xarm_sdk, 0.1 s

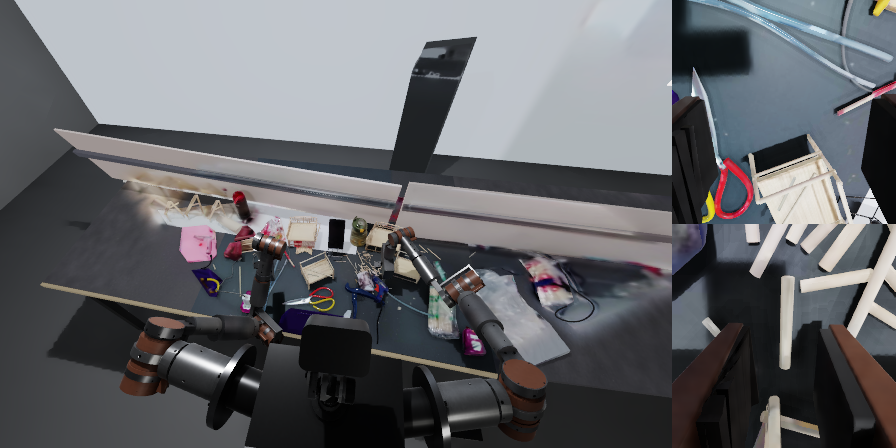R 592 -201 32, 4 -4 -100, 100 7 4, 19. L 434 299 222, 20 6 -98, 94 27 21, 46. Camera -130 -2 1259, 63 4 -78, 11 -99 3
right.set_servo_cartesian([591.8, -201.2, 32.2, 177.7, 2.5, 94.0])
right.set_gripper_position(223)
left.set_servo_cartesian([434.2, 298.7, 221.6, 168.1, -0.1, 106.2])
left.set_gripper_position(548)

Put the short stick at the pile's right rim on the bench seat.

right.set_servo_cartesian([591.7, -202.8, 29.6, 178.2, 2.5, 93.5])
right.set_gripper_position(225)
left.set_servo_cartesian([434.3, 298.7, 221.4, 168.1, -0.1, 106.1])
left.set_gripper_position(543)
